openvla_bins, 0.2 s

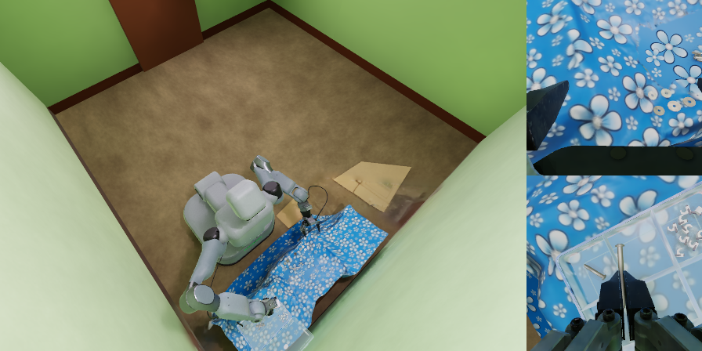R 58 774 1558, 32 35 88, 33 83 -45, 3. L 337 406 1772, 31 94 16, -91 34 -23, 101. Camera 1860, 0 -48 -88

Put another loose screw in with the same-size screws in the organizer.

113 143 120 129 130 133 4 128 128 128 128 128 128 255
